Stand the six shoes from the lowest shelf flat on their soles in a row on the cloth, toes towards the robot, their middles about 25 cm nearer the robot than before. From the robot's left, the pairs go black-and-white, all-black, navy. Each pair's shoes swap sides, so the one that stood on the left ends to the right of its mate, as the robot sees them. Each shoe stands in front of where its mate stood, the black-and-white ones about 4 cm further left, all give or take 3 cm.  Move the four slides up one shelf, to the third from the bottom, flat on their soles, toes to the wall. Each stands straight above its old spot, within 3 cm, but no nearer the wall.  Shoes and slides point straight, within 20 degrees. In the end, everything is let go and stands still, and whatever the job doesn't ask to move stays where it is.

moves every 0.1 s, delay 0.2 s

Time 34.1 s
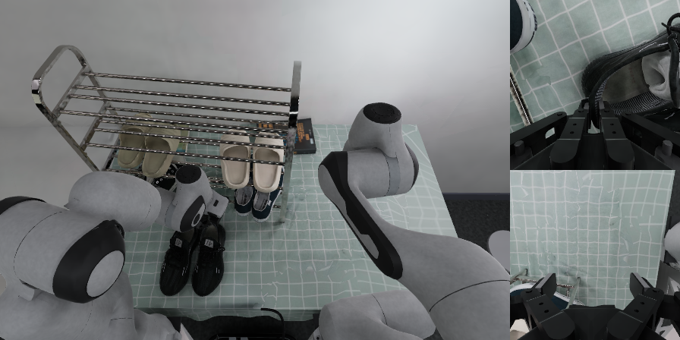C557 R560688346503600503503503400085e577620225 L457755358503600503462504408007e423609284

R487486475503499498500e552522494
R489487475503499498500e558525500
R492489475503500499500e562528508
R494491477503500500500e564531518
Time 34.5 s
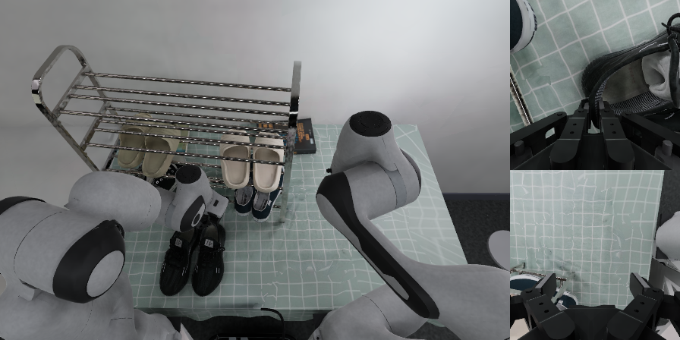C557 R554681336506600507505507400085e596629222 L457755358503600503462504408007e423609284

R496493480504500500500e565534527
R498496483504500501500e563537536
R498500486503500502500e558538547
R498503490502501502500e552539555
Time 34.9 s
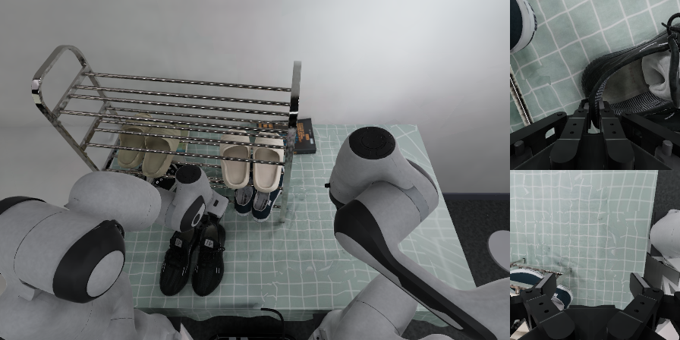C557 R552678327506599513505512401085e621642231 L457755358503600503462504408007e423609284

R498506494502501502500e544539562
R495507498502500502500e535539566
R494510500501500503500e526539567
R493511501500501503500e517538566
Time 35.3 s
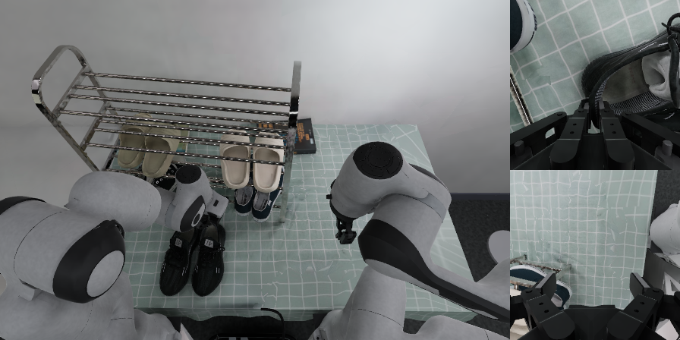C557 R550680324503599516504515401085e639657252 L457755358503600503462504408007e423609284

R491512502e509535563
R489512503500500502500e502532559
R488511503499500502500e497529552
R490511502e495526543
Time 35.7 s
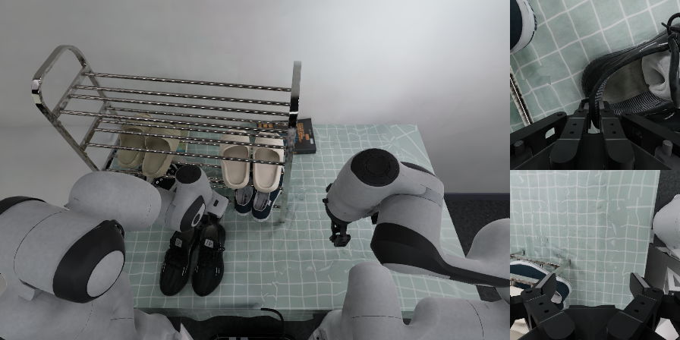C557 R547684325500599515503515401085e645671277 L457755358503600503462504408007e423609284

R492509502500501501500e494520533
R493506501e494515523
R497504501e497509513
Re499504505
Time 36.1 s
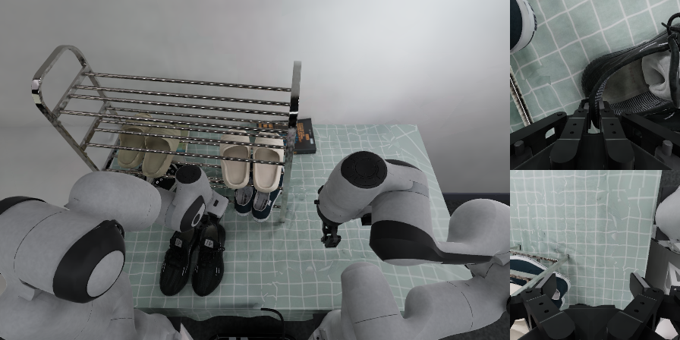C557 R543688325498599515502515401085e644679291 L457755358503600503462504408007e423609284

hold
hold
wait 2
R486502505502499501494 L499500499500500501521
R472504510504499501494 L499499499500500501521
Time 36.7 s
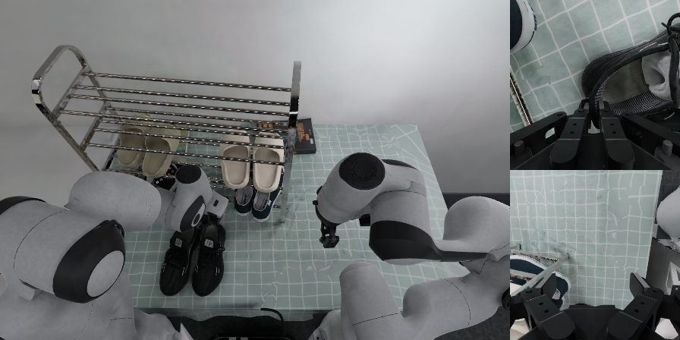C557 R543688325498599515502515401085e643679295 L457755358503600503462504408007e423609284

R463506512506499501490e493463501 L499498499500500500520
R464504512506500500495e493456496 L501495501500500499511
R472503512506500500491 L500481499504500499500
R474504511506499500495 L499468497507500499500
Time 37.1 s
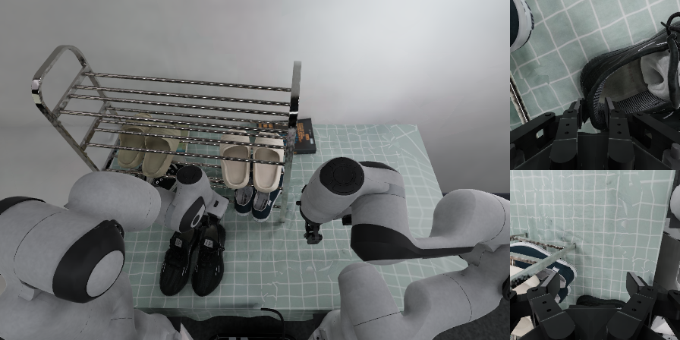C557 R530690330496597522503522403073e640673298 L457755358503600503461504408028e419609283

R479503508503499501494e492483506 L498469495507499499500
R480503507503500501494e491480504 L493472490503499500500
R482501509504500501494 L494476485
R479503509505500500495 L496468482501499500500
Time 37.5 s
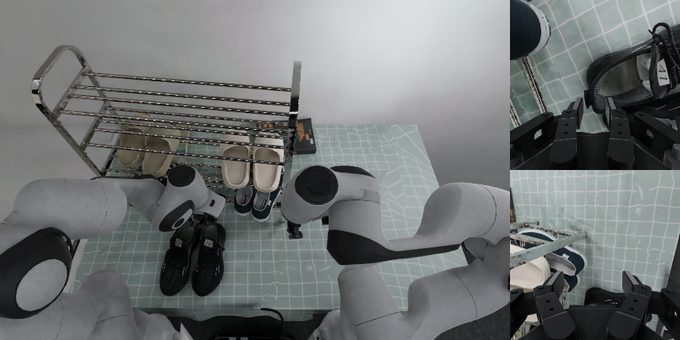C557 R521691334496596528504528404067e637662299 L456744356504599510462511408028e401609275

R476504508504500500494 L483468488504497499500
R475503509504500500495 L474473492505496499500
R477502509504500501500 L473476495506496500500
R478503509504500501494 L473474498506497500500
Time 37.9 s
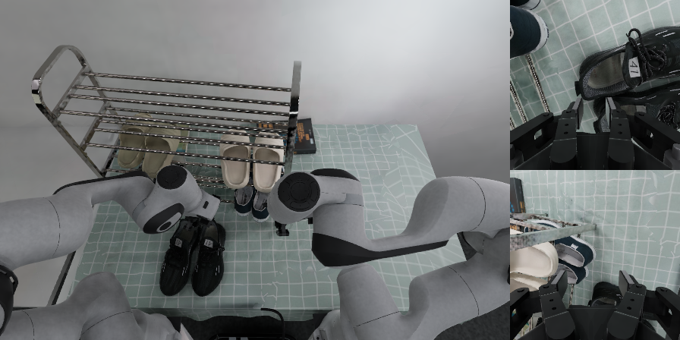C557 R512693337495594535504535406056e632655301 L451733351505599514465515408028e387612261

R478503509504499500494 L472474501507496500500
R478503510504499500500 L471476501507496499500
R477503509504500500495 L471475502507496499500e478527460
R477503509504500501495 L472474503506496499500e481528464
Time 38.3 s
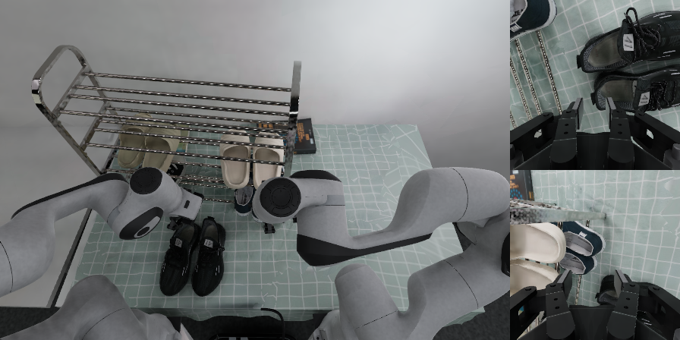C557 R504694341494591540505541409050e626648305 L440723351506597523470523408028e376620245

R477503510504500501500 L473474505506496499500
R477504511505500501495 L472475506506496499500
R479505511505500500495 L471476507507496500500
R478504511504500500500 L472475507507496499500
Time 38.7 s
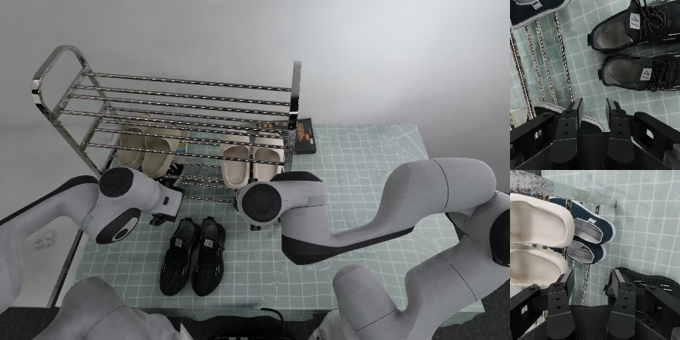C557 R495695345493588546504546412043e619642309 L430713353507595531475532408028e370630231

R479504512504500500495 L472478512507496499505
R480506514504500500495 L471482516506496499505
R482507512504500501500 L473486518506496499500e496506496
R488504509 L483491512504497499500e494506498
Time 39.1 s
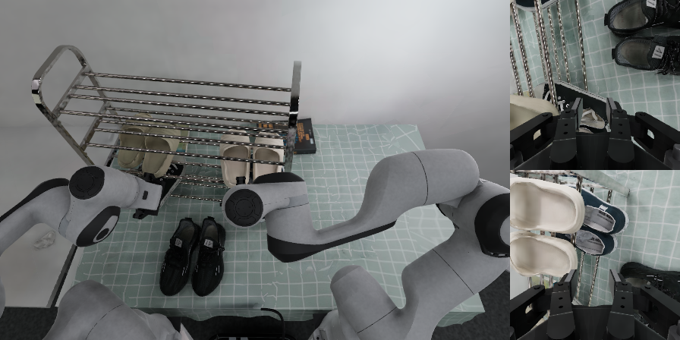C557 R487698350493585552505552415035e612637311 L419704358508591540481541411033e369636224

R495504509 L488496511504498499500
R499505509 L489498512504498499500
R499506510 L486498514504498499500
R498504508 L488498512503498500500
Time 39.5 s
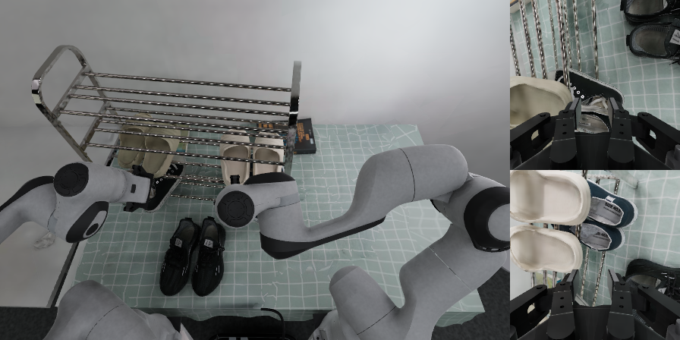C557 R485700354493584553504553416035e608635313 L414702363509589545484546413033e368636224

R498503506 L491497509
R498503505 L492498507502498500500
R499503505 L492498507
R499502505 L492498507e495502503
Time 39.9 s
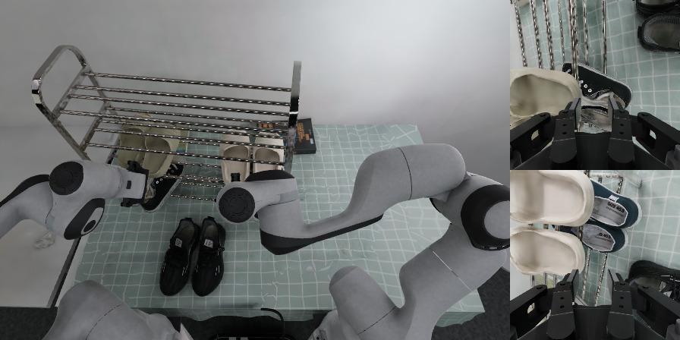C557 R485702356493584553504553416035e608636313 L411702367508588547486548413033e369634226

R498502505 L493498507502499500500e494502504
R498502505501499500500 L494498507
R498501503 L495498503
L496498501
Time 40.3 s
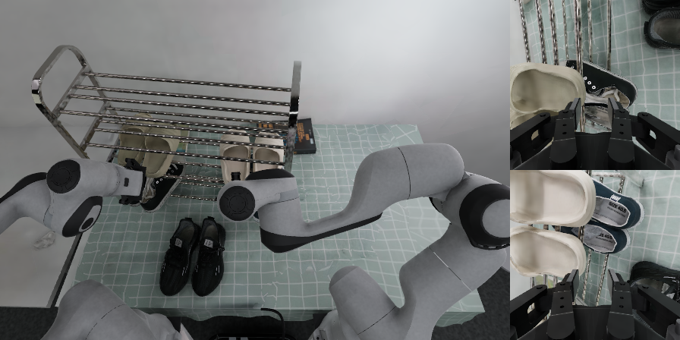C557 R484703358492584553504554416035e608636313 L409702369509587549487550414033e368634227

L497497501
L497497501
L497497501
L498498501
L498498501
L498498500
